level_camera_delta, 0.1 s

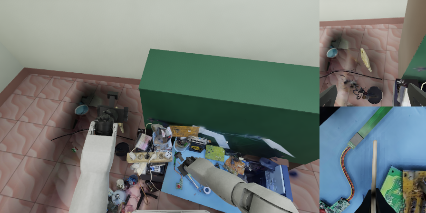R 155 1106 258, -8 99 12, 81 0 58, 6. L -223 648 433, -7 62 78, 99 16 -4, 89. Base. Camera 1149, -1 82 57, 100 1 0

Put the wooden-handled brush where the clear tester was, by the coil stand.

R508478500500500500494 B500500500
